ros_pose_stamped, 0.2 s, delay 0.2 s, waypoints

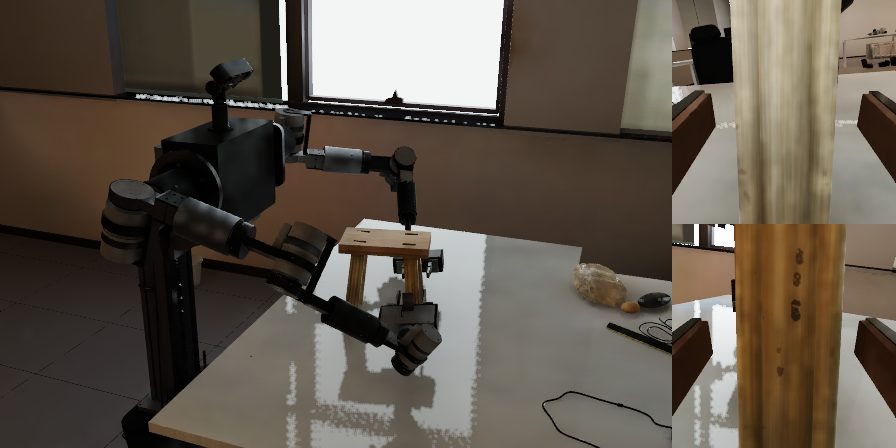R 560 -47 108, -19 98 11, 98 18 13, 60. L 539 78 110, 17 -98 10, -98 -18 -12, 60. Camera 948 -1676 910, -32 88 -34, 94 34 0
right_pose: {position: {x: 0.5599, y: -0.0470, z: 0.1079}, orientation: {x: -0.391, y: -0.541, z: -0.509, w: 0.543}}
right_gripper: {position: 0.0595}
left_pose: {position: {x: 0.5388, y: 0.0779, z: 0.1098}, orientation: {x: 0.488, y: -0.462, z: 0.593, w: 0.443}}
left_gripper: {position: 0.0599}

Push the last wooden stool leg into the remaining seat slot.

right_pose: {position: {x: 0.5643, y: -0.0879, z: 0.1079}, orientation: {x: -0.390, y: -0.542, z: -0.510, w: 0.542}}
right_gripper: {position: 0.0594}
left_pose: {position: {x: 0.5345, y: 0.1189, z: 0.1198}, orientation: {x: 0.486, y: -0.465, z: 0.594, w: 0.441}}
left_gripper: {position: 0.0592}
